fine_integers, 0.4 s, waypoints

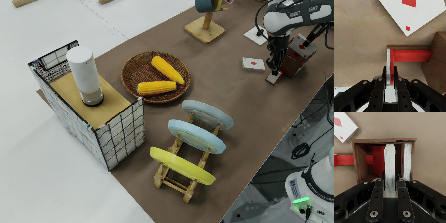R 336 -65 135, 12 1 -99, -4 -100 -1, 18. L 358 109 64, -39 0 -92, -3 -100 1, 14. Camera 246 960 732, 35 -45 -82, -72 -69 7
33611,-6483,13458,-31266,703,-1855,1782,35832,10908,6413,30711,-439,-6276,1423

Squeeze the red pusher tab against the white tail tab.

34127,-6581,11825,-31269,951,-252,14,35527,10889,6004,30748,-183,-6566,1
